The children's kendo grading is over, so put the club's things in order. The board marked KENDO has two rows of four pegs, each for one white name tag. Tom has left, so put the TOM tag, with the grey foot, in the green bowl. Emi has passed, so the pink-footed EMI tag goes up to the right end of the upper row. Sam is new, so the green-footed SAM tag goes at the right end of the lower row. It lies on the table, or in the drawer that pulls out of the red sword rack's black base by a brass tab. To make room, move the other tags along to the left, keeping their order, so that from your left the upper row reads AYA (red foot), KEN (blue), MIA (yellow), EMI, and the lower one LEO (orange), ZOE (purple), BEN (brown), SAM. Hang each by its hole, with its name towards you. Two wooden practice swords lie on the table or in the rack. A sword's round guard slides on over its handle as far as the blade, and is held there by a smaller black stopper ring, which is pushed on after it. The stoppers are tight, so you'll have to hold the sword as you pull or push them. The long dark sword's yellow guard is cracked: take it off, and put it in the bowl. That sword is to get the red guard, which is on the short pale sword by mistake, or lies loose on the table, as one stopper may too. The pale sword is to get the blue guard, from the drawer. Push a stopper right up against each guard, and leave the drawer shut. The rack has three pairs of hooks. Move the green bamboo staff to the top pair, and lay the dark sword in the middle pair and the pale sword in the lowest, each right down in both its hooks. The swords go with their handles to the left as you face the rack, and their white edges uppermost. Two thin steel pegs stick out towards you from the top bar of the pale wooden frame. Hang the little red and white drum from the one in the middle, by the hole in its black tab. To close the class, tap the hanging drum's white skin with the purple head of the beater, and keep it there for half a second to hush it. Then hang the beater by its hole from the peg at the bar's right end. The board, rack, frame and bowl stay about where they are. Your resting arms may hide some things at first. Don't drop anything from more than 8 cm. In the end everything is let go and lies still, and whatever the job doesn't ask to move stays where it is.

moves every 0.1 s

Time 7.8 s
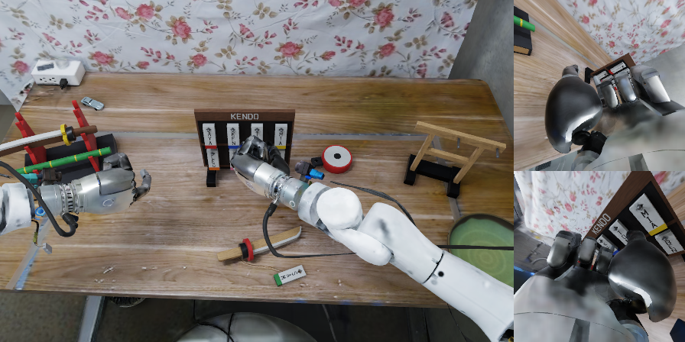C555 R500669386499537593600500501039e601640274 L432670368500537593600500500039e371625240

hold
R500501507
R500502514500499500500
R501502519
R501502520500499499500
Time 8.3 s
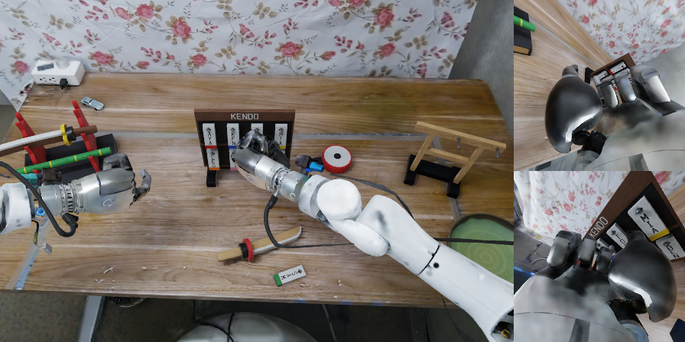C555 R500670390498537593600500502039e599641276 L432670368500537593600500500039e371625240

R500501512
R500499505
R500500500500499500471
R500501499500499500471
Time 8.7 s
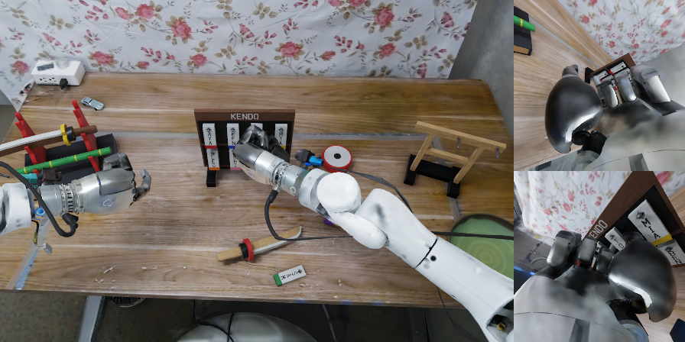C555 R500670394498537593600500503024e598641278 L432670368500537593600500500039e371625240

R500501499500500500487
R500501500500500500487
R500501499500500500487
R500500496
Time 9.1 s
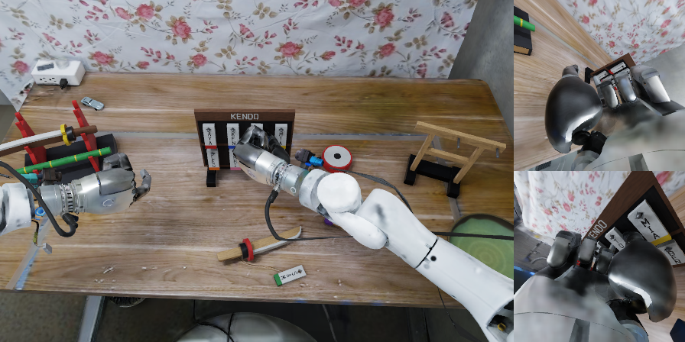C555 R500670393498537593600499503024e598641277 L432670368500537593600500500039e371625240

R500499494
R499498491
R499498490
R499499489
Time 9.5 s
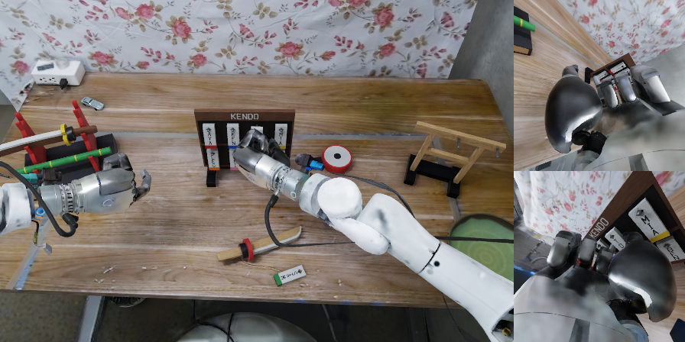C555 R500670390498537593600499503024e600640276 L432670368500537593600500500039e371625240

R500499490
R500499491
R501498493
R501497493
